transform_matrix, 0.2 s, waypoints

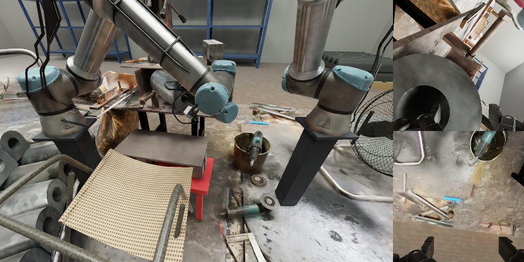R 372 -603 435, 50 -1 -87, 2 100 0, 88. L 158 74 121, 81 59 -1, -37 52 77, 69. Camera -557 5 368, 83 -1 -56, -1 -100 0
right matrix: -0.866 0.020 0.499 0.372 0.018 1.000 -0.008 -0.603 -0.499 0.002 -0.866 0.435; gripper: 0.088
left matrix: -0.453 -0.372 0.810 0.158 0.620 0.521 0.586 0.074 -0.640 0.768 -0.006 0.121; gripper: 0.069

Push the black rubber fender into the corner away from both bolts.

left matrix: -0.452 -0.373 0.810 0.174 0.623 0.519 0.586 0.087 -0.639 0.769 -0.002 0.122; gripper: 0.070
